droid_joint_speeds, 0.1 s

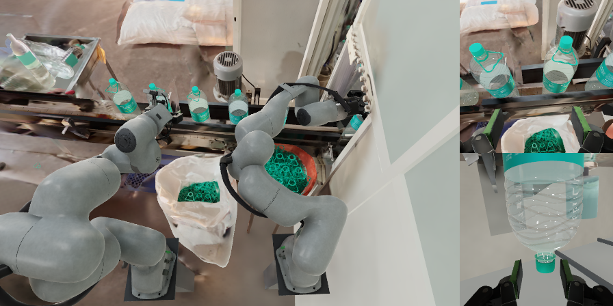R joints -124 -73 100 -115 140 200 126, 522 -640 357, 29 -95 -11, 96 28 6, 52. L joints -16 -28 4 -165 -8 191 9, 504 210 358, 80 -17 -58, -21 -98 0, 88. Camera -183 -24 1182, 50 -1 -86, -3 -100 -1

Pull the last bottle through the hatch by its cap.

[-0.13, -0.02, 0.02, 0.11, 0.00, -0.01, -0.02, 0.45, 0.00, 0.00, 0.00, 0.00, 0.00, 0.00, 0.00, 0.00]
